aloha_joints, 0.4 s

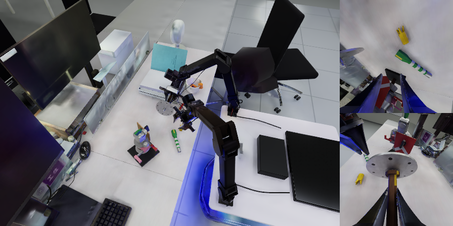R joints 3 112 76 -24 -63 -74, 419 -138 108, 17 89 -42, 97 -8 23, 18. L joints -53 108 87 -46 -25 72, 323 0 106, 49 -1 -87, -76 49 -43, 38. Camera 201 627 1023, 16 -60 -79, -97 -26 0
[-0.921, 1.892, 1.511, -0.810, -0.445, 1.261, 0.44, 0.047, 1.949, 1.325, -0.421, -1.105, -1.291, 0.20]

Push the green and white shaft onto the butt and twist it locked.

[-0.791, 1.829, 1.399, -0.801, -0.188, 0.859, 0.46, 0.047, 1.949, 1.325, -0.421, -1.105, -1.291, 0.00]
